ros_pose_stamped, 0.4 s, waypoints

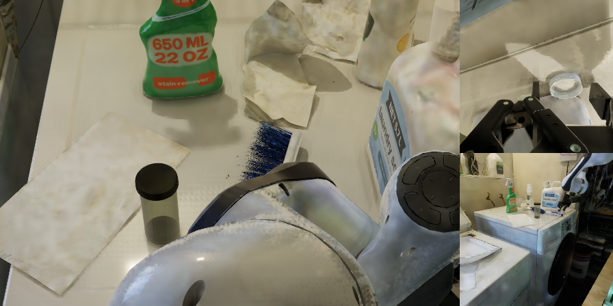R 597 -243 14, 40 -11 -91, 24 97 -1, 58. Camera 83 -93 756, 66 9 -74, 15 -99 1
pose: {position: {x: 0.5975, y: -0.2429, z: 0.0138}, orientation: {x: 0.116, y: 0.970, z: -0.030, w: 0.211}}
gripper: {position: 0.0575}

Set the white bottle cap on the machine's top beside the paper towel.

pose: {position: {x: 0.5988, y: -0.2411, z: 0.0133}, orientation: {x: 0.124, y: 0.969, z: -0.028, w: 0.213}}
gripper: {position: 0.0179}
